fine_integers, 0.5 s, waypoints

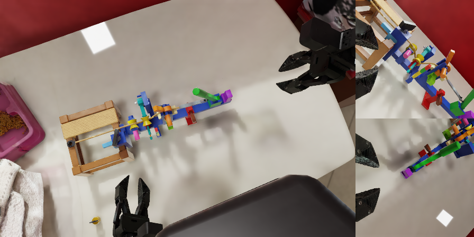R 339 -327 280, 24 33 -91, 83 -56 2, 38. L 224 148 142, 85 -22 -48, -48 -71 -52, 35. Camera 168 29 942, 23 -8 -97, -33 -94 0
33925,-32698,27979,-25642,-13748,-5624,3754,22393,14842,14219,-22979,10947,-14904,3534

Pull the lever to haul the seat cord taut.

38797,-15648,25992,-21568,-19794,-3362,3718,11264,28741,10068,-26700,4056,-15760,3588
